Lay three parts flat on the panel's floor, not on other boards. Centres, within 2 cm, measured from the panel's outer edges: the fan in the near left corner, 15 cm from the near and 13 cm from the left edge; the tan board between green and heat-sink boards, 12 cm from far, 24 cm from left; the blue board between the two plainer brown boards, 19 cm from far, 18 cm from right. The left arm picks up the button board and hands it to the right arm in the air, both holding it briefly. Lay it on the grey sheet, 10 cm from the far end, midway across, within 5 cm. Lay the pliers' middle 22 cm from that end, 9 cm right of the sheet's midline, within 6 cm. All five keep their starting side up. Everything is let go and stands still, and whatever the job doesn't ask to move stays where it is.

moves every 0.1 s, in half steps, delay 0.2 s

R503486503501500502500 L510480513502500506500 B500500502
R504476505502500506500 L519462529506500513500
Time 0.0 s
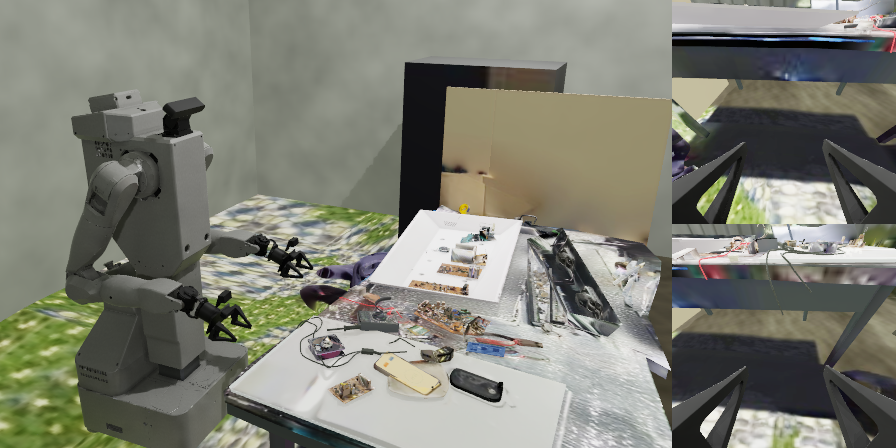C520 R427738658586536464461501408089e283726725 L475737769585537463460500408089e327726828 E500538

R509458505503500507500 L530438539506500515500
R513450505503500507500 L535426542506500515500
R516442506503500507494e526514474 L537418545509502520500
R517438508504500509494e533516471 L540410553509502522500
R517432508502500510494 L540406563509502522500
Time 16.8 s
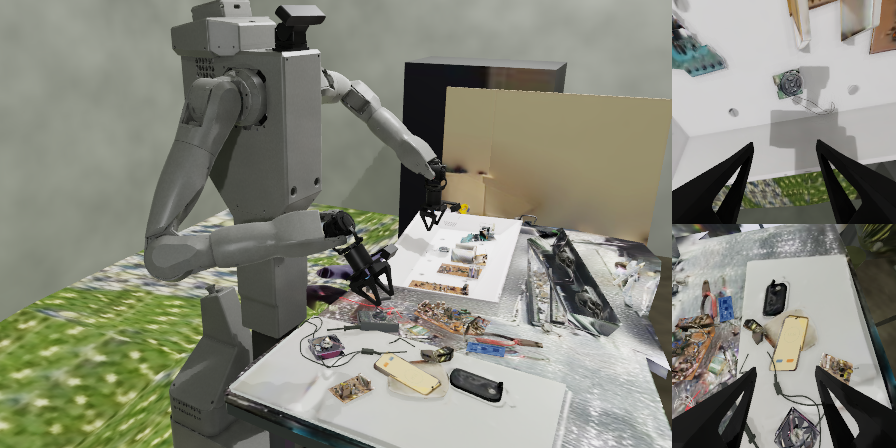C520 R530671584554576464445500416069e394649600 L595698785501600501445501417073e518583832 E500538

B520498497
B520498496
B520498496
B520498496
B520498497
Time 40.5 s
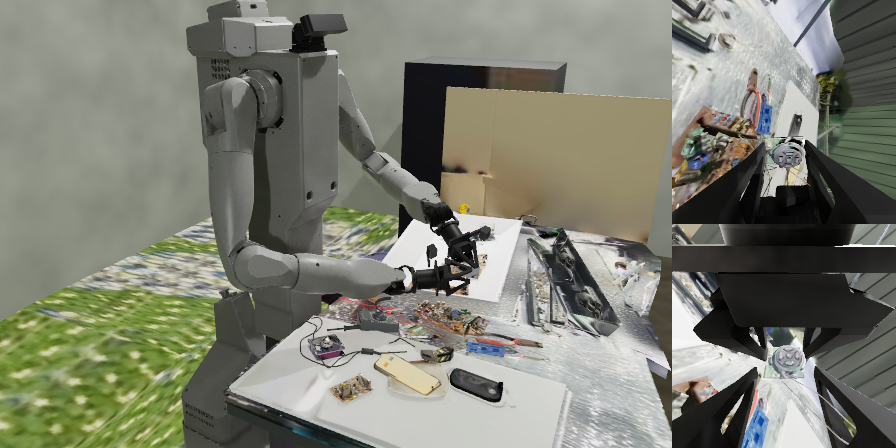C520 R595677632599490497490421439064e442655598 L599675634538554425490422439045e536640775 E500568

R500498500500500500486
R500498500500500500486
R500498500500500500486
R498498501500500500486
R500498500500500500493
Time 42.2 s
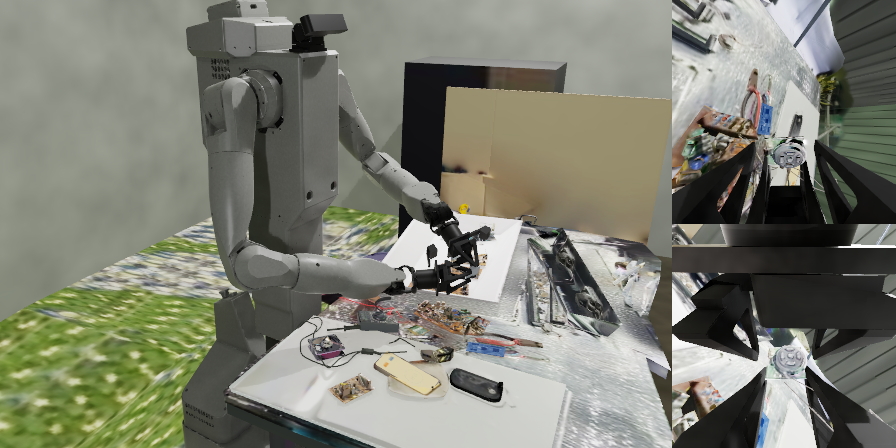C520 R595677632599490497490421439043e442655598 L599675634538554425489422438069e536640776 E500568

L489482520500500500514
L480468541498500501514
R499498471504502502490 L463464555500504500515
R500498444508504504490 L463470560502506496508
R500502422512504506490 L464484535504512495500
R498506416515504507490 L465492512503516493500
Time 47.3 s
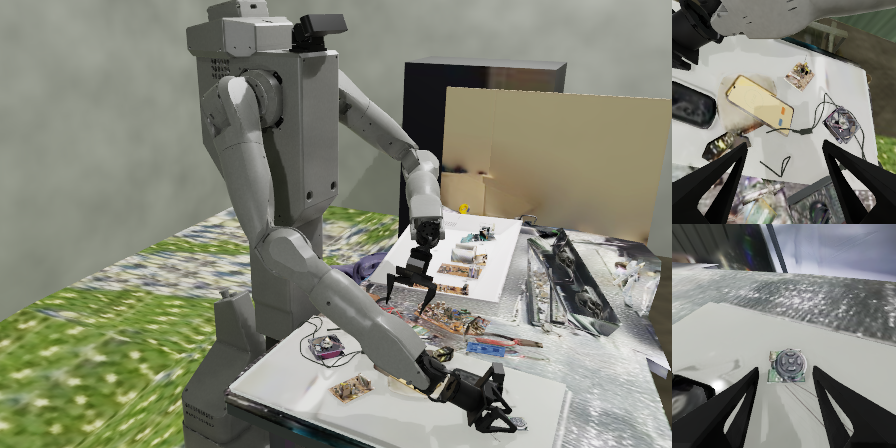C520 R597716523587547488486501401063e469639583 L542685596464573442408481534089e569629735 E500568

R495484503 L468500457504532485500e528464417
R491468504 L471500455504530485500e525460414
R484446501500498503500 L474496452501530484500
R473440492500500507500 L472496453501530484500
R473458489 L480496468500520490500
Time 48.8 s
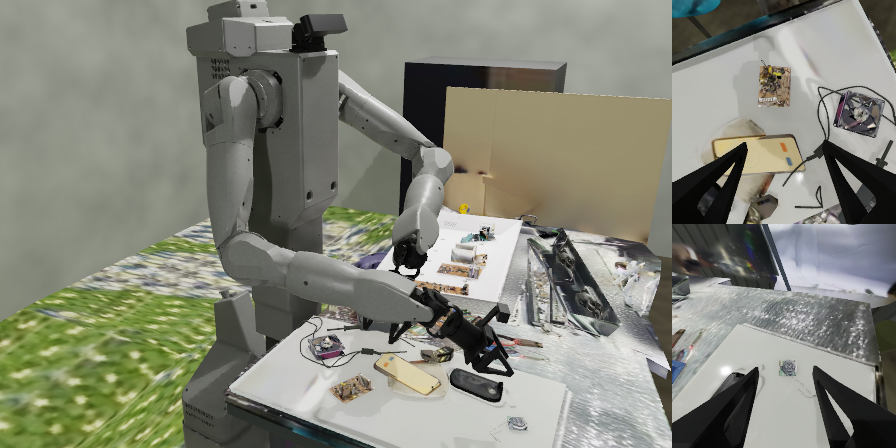C520 R592681525580559490487501401063e449639573 L524692574463588471439501579089e572617692 E500568

R491434497500500507500 L473506451e455524456
R492444496502500506500 L467512457
R495468496 L470512482
R496482498 L479508483
R494488499500500503500 L485504481
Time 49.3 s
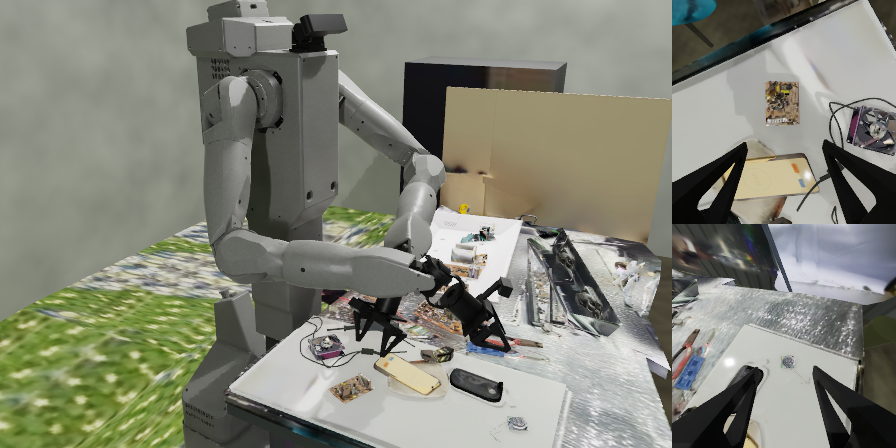C520 R589665525575566491487501401063e446635568 L518695564464589473443502582089e564621681 E500568

R494490499e493484483 L489506481e474514487
R494488499e492482481 L486504483e473516489
R494486495 L478506489
R495488493 L483504493
R498494497 L489502491
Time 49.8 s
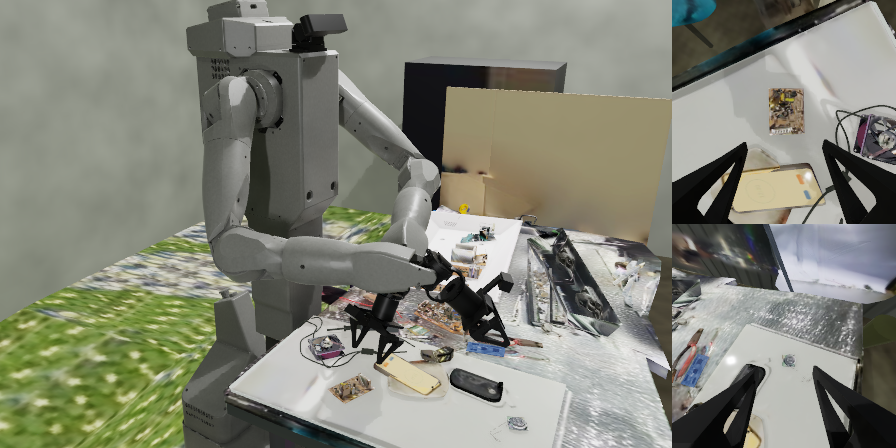C520 R588663525574567491487502401063e445633566 L516697560464590474443501582089e559623677 E500568

L490502490
Re496484483 L489500488
Re496484483 L490500492
R495496493 L492500499e490506500
R497494492 L497500502
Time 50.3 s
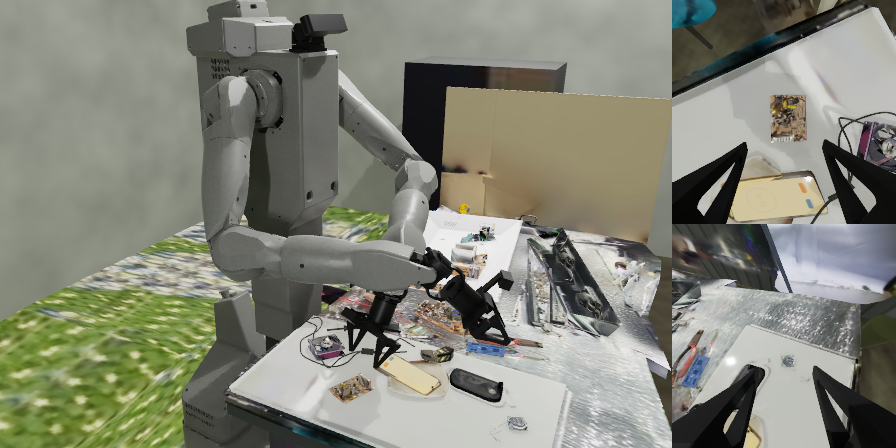C520 R588663526574567492487502401063e445632564 L514697557464589474443501582089e557623675 E500568

R498498497 L495504506
L497500502
hold
hold
hold
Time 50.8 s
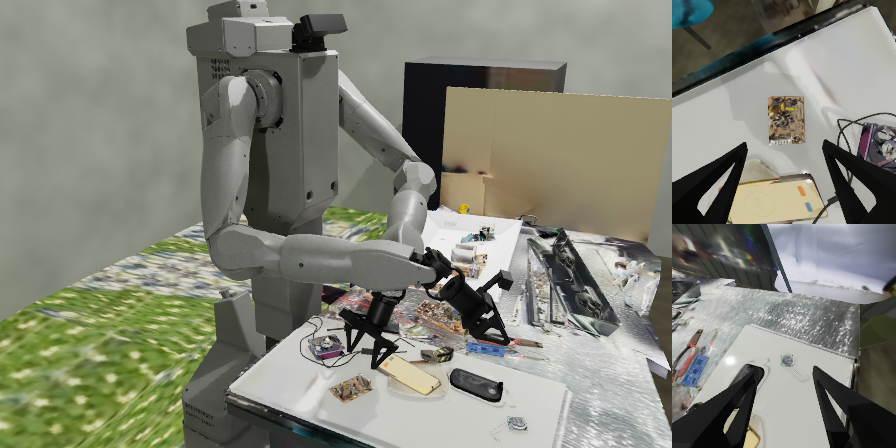C520 R588662525574567491487501401063e444631563 L513698557464590474443501582089e555624674 E500568

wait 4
L490518500
L482538498
L471560496
L463568496
L470550499
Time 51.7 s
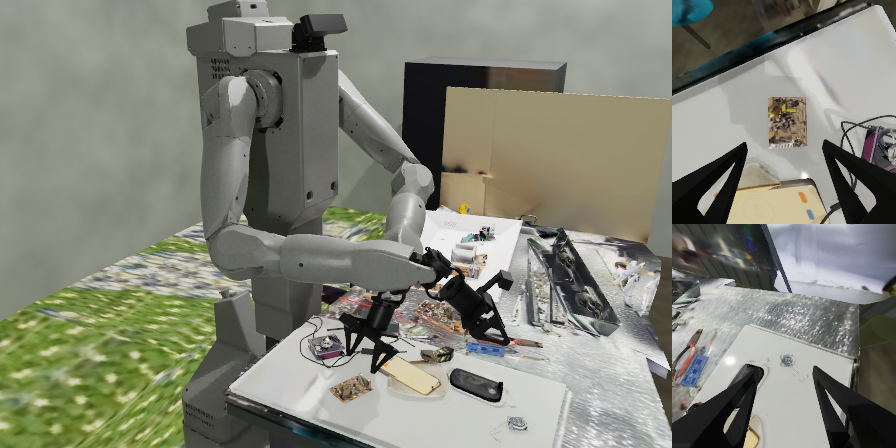C520 R588662525574567491487501401063e444631563 L512702556463589474443500582089e553626674 E500568

L477540499e463524496
L485538493e462522495
L488538494
L484532499
L489520498
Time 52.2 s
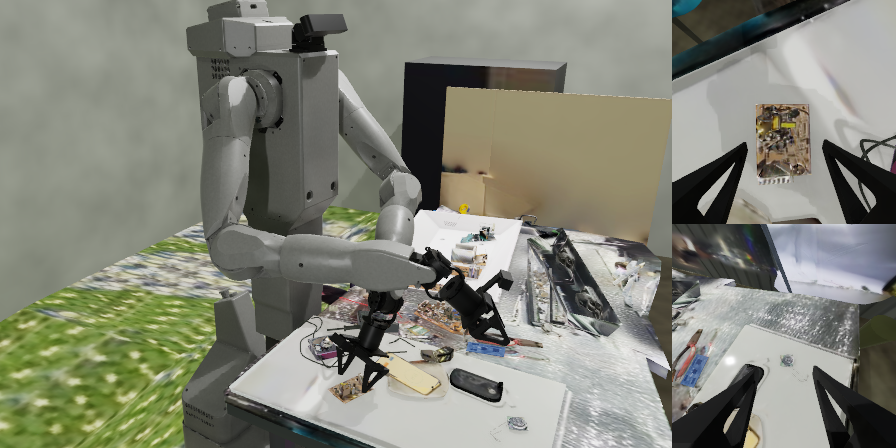C520 R588662525574567491487501401063e444631563 L507714555463589474443500582089e544631671 E500568

L495512496
L500506497499500498460
L502504499498500497460
L499504506502502499460
L499504506502502499460
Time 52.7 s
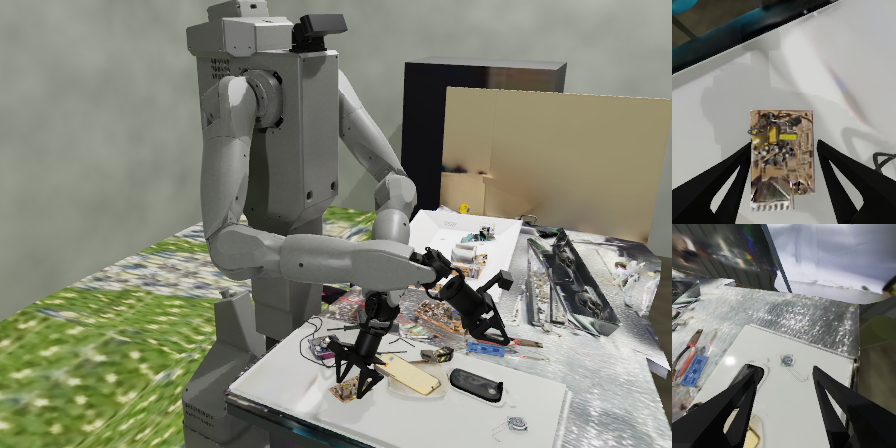C520 R588662525574567491487501401063e444631563 L505717554463589473443501582072e541632670 E500568

L497502507500500500460
L499502506500500500460
L496486505
L497468502
L500450503
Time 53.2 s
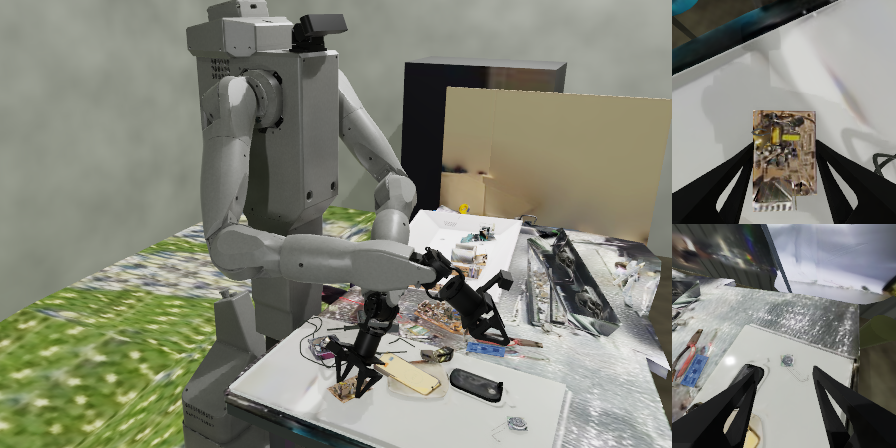C520 R588662525574567491487501401063e444631563 L505717554464589473443501582069e541632670 E500568

L507440500
L512448496
L512460496
L506480501e503500505
L502492503e498502504
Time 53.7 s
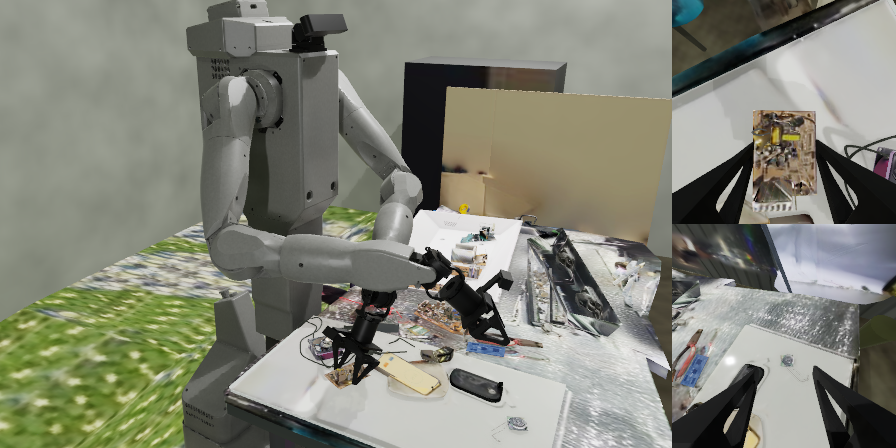C520 R588662525574567491487501401063e444631563 L504708555464589474444501583069e545631672 E500568

hold
hold
hold
L504500502
hold
hold
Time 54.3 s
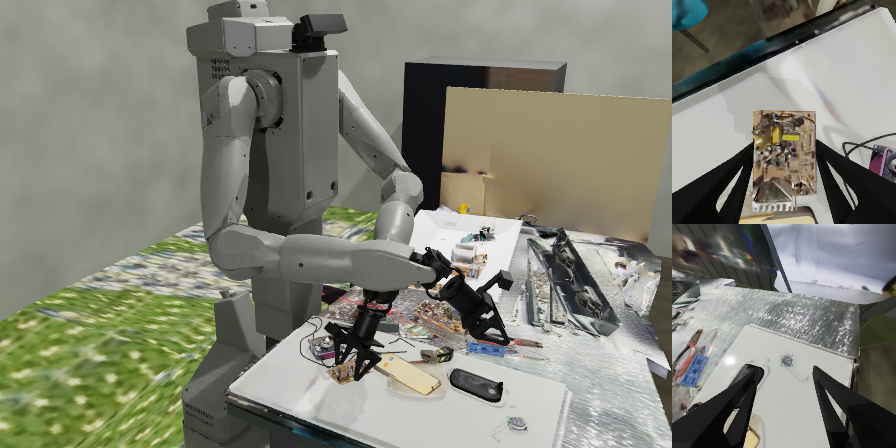C520 R588662525574567491487501401063e444631563 L504705554463589473443501582069e546631672 E500568

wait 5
L513486518
L526472538500498500490
L542468556500494500490
L553472563502494499490
Re497484485 L552474557502494499490
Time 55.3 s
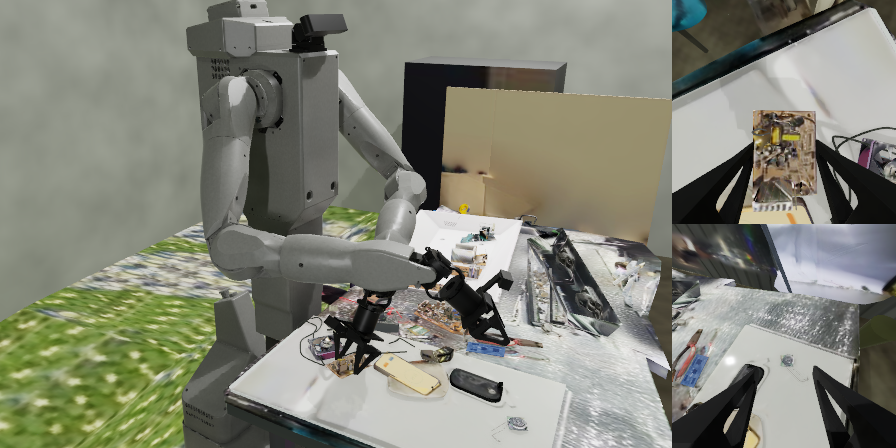C520 R588662525574567491487501401063e444631563 L505703559463589474444501583069e550631677 E500568

Re497480482 L548478554500494500490
R499494496 L544480557
R502486489 L542482563500494500490
R502490496 L546490566500494500490
R502494499 L550496565500492500490
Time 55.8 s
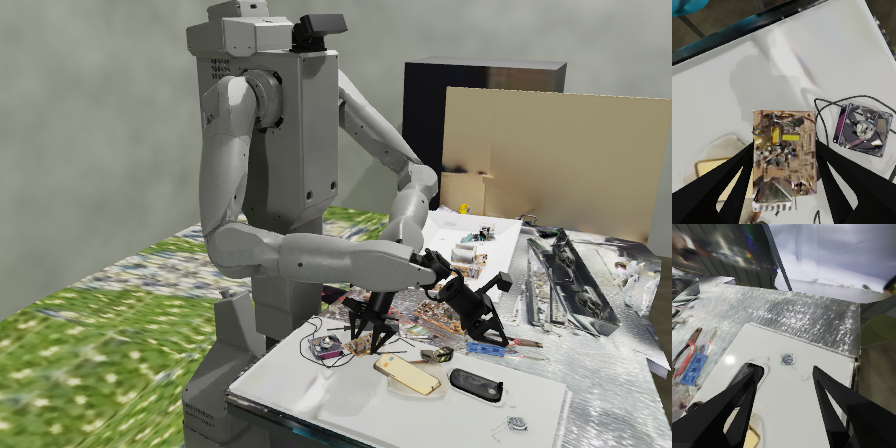C520 R587663525573567491487501401063e443629561 L516698574465590473440501580069e561630692 E500568

Re498484487 L549500566500492500490
Re499480484 L531500544
R499494496 L528498544
R501490492 L534496549500496500490
R502494499 L540494560498494501490
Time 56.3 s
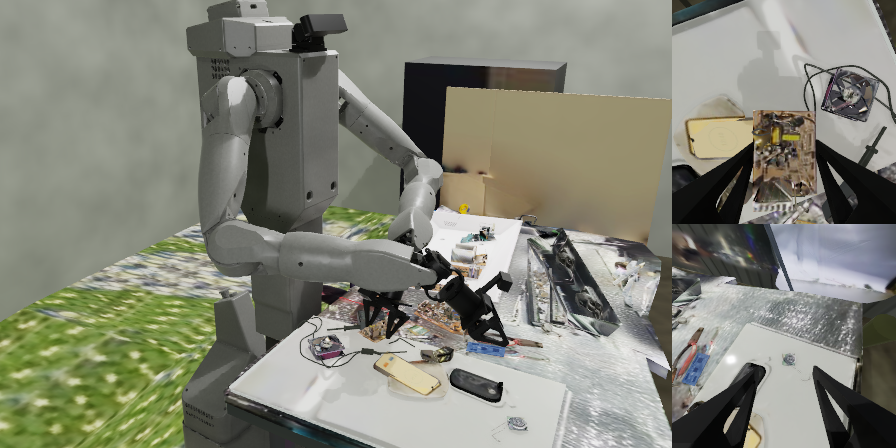C520 R587663526573567491487501401063e443628559 L526697588467590471436501577069e567629709 E500568

R503496500 L536502545
R503496500e501484487 L539506549
R503496500e500480486 L535498551500496500490
R499492496 L537492560498496501490e506494569
R500488490 L531498544e501498550
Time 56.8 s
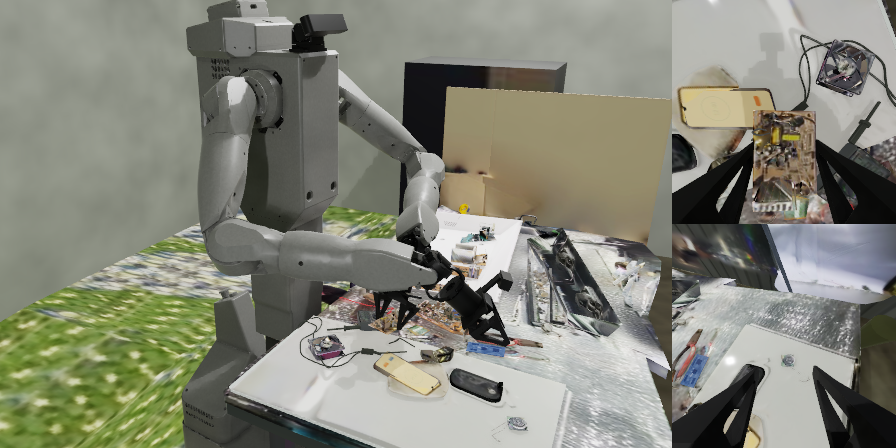C520 R588663526574567492487502401063e443626558 L533697600468590470434501575069e571628721 E500568

R501492494 L533506550503494500490
R502494499 L534502556
R503494500 L536496563500496500490
R502496499e501482487 L533502548
R502496499e500480486 L536502548500494500490
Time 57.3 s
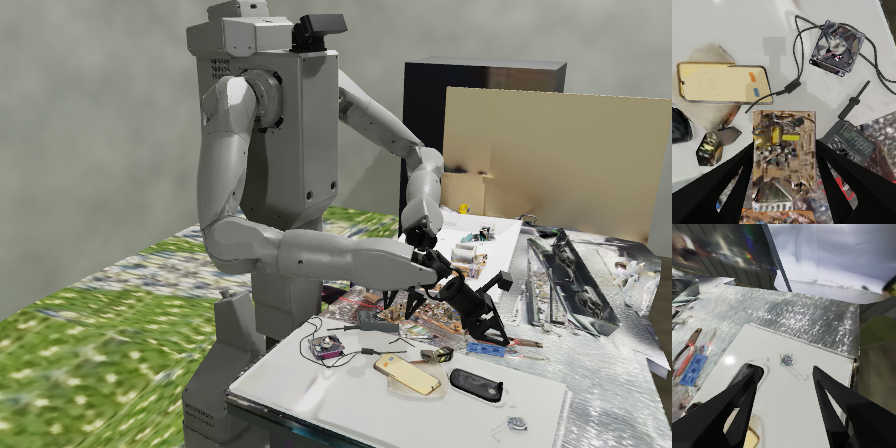C520 R587663525574567491487501401063e442625557 L540696611468590469431501573069e572626734 E500568

R498494494 L535496551
R500490493 L537494560498496501490
R500496497 L534500545
L535500546500494500490
Re500486490 L533496550498494501490
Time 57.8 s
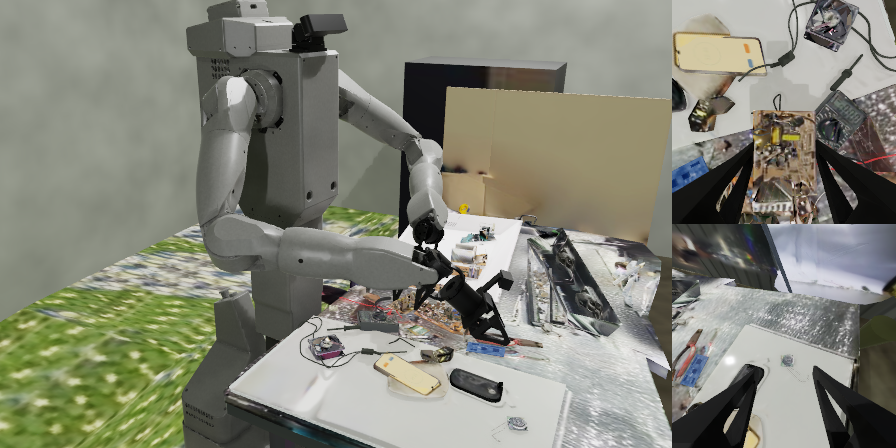C520 R588662525574567491487501401063e442623555 L549697624470590468429501570069e573622747 E500568

Re499484488 L538494561
R499494496 L534502549
R503502505500504503500 L538502547502494499490e492486545
R507518524501504504500 L535496551
R511528541502504506500 L535498564500496503490
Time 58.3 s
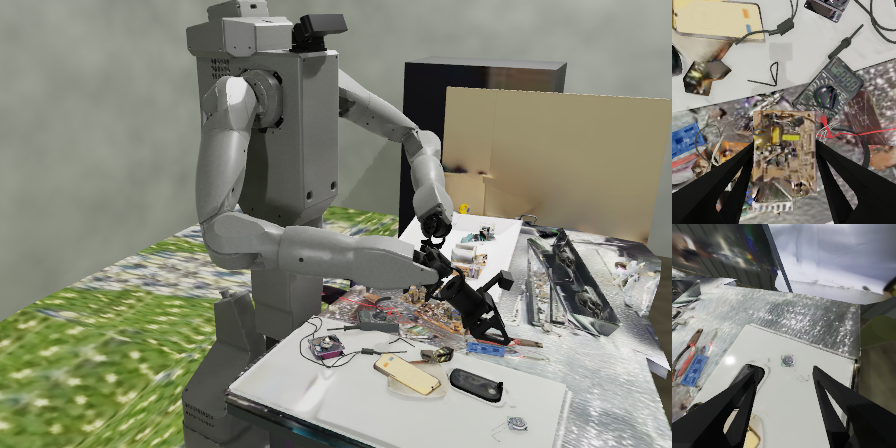C520 R588662525573567490486501401063e442621554 L558697636471590467426501567069e573617759 E500568

R513520540 L531502552
R513530547505504507500e515510511 L531506554503494500490
R515540553503506508500e521512517 L534498552
R518546561504506509500 L539494560498496501490
R517526549505502504500 L535498546
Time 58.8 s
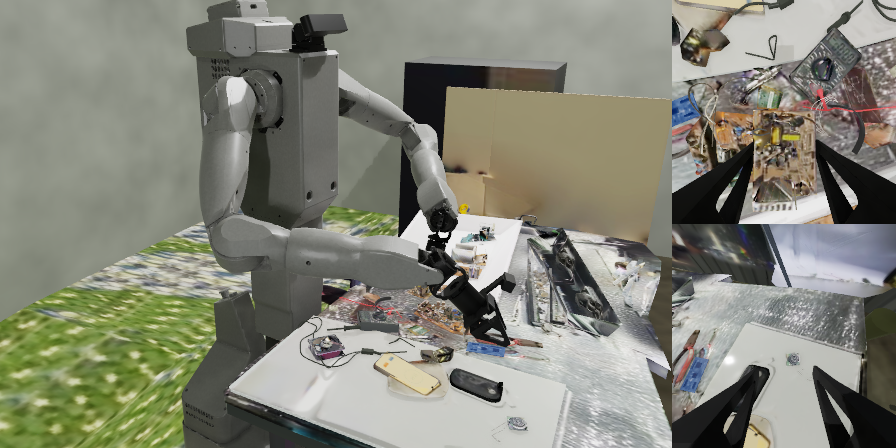C520 R590668531570570487481500402063e445624557 L564697648471590466424500565069e572612769 E500568

R517530552503504505495 L535498546502494499490
R512542552503508508495 L534498549500494500490
R517552563504508509500e531520530 L538496559
R516540562505502507500e524508517 L534498549502496499490
R516534555503504508500 L536498548502494499490e485482535
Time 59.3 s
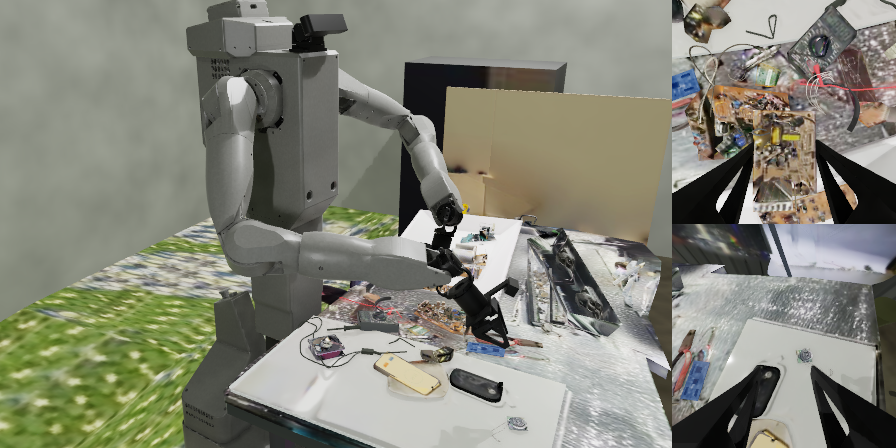C520 R593673539566573483475499403059e450629562 L571696658472589465422500563069e571607777 E500568

R520528547502508506500 L538496551500494500490e483480539
R522538556503510508500 L535502564498496501490
R517536559506504505500 L524506556
R513542564506502505500e525506522 L532504556503494500490
R514544556503504508500e530502518 L537500557
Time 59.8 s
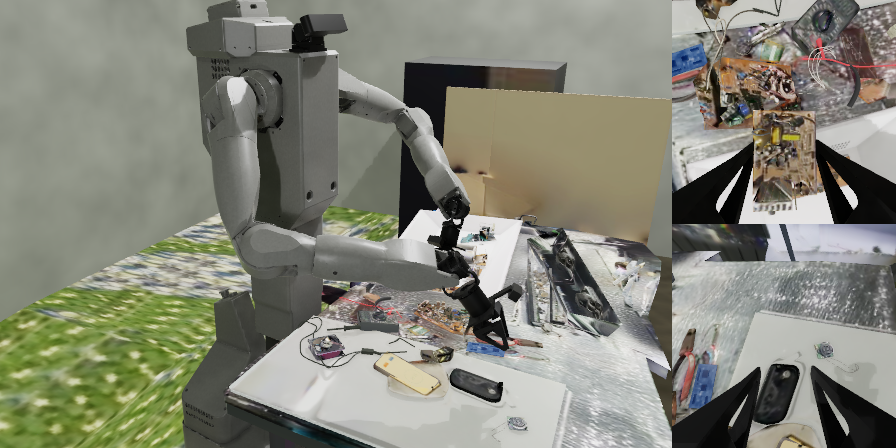C520 R598683552560578480469500405059e457633569 L581696671474589463420502560069e568601786 E500568

R517542549501508509500 L542498564500494500490
R522514536 L533498548
R525514551 L535498551502494499490
R521526548501502502500 L537496553498496501490
R518536551e532502524 L542496561498494501490
